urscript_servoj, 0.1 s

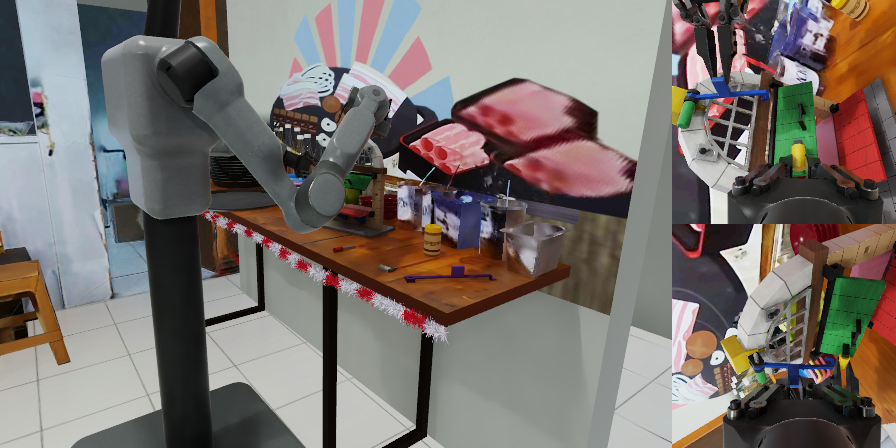R joints -28 65 14 102 160 -7 68, 558 30 283, 39 83 -40, -53 -15 -84, 13. L joints 29 -33 23 -118 15 29 15, 549 101 178, 80 -45 -40, -50 -12 -86, 16. Camera -308 -1114 399, 57 78 -25, 81 -58 1
servoj([-0.4969, 1.1385, 0.2434, 1.7831, 2.7964, -0.1279, 1.1939]) # right
rq_move(218) # right
servoj([0.5142, -0.5839, 0.3959, -2.0637, 0.2620, 0.5137, 0.2649]) # left
rq_move(210) # left

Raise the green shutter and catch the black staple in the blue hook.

rq_move(255) # right
servoj([0.4786, -0.5707, 0.3707, -2.0978, 0.2398, 0.5349, 0.3084]) # left
rq_move(249) # left
